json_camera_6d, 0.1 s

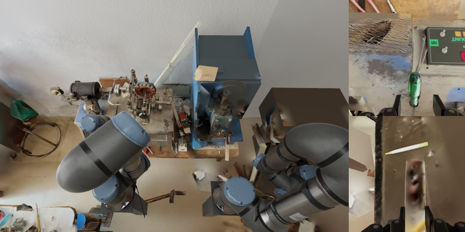R 613 341 1072, 14 32 94, 85 44 -28, 28. L -373 40 1123, -1 3 100, -100 4 -1, 45. Camera 1244, -2 -52 -85
{"right": {"position": [0.613, 0.341, 1.072], "rotation": [0.501, -0.838, 0.216, 0.854, 0.439, -0.280], "gripper": 0.028}, "left": {"position": [-0.373, 0.040, 1.123], "rotation": [0.045, 0.999, -0.026, -0.999, 0.045, -0.012], "gripper": 0.045}}

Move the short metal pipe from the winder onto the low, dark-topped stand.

{"right": {"position": [0.613, 0.362, 1.103], "rotation": [0.500, -0.838, 0.216, 0.854, 0.438, -0.279], "gripper": 0.000}, "left": {"position": [-0.373, 0.041, 1.147], "rotation": [0.044, 0.999, -0.025, -0.999, 0.044, -0.012], "gripper": 0.046}}
